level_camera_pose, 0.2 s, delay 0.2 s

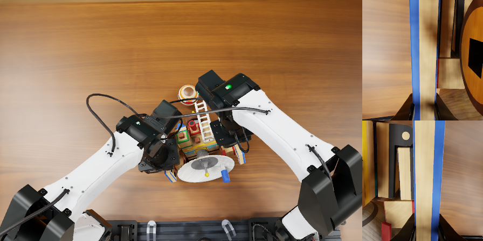R 140 786 201, 20 97 -11, 94 -16 30, 16. L -38 817 140, 24 97 -10, 96 -22 15, 16. Camera 903, 0 95 31, 100 0 0
R535697300520597489594484530016 L490704285524597490596478515016

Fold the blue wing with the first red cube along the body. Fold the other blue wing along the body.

R541699304509599485577503564009 L483705286520597488595477477009
